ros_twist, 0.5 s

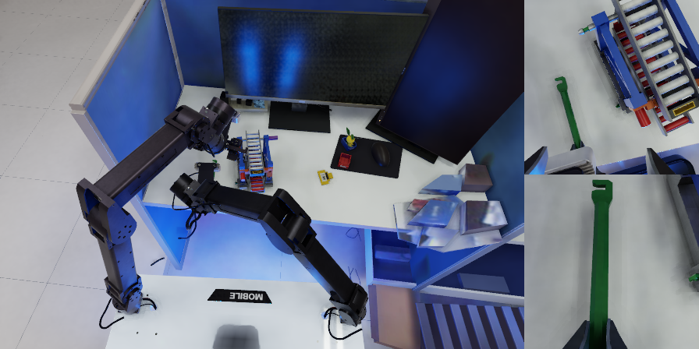R 360 125 55, 70 1 -71, 2 -100 0, 10. L 391 74 232, 46 -12 -88, -30 -95 -2, 57. Camera -171 -44 946, 56 0 -83, 4 -100 3

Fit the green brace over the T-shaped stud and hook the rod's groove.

right_twist: {linear: {x: 0.000, y: -0.001, z: 0.001}, angular: {x: -0.01, y: 0.00, z: 0.01}}
right_gripper: {position: 0.000}
left_twist: {linear: {x: 0.000, y: 0.000, z: 0.000}, angular: {x: 0.00, y: 0.00, z: 0.00}}
left_gripper: {position: 0.058}
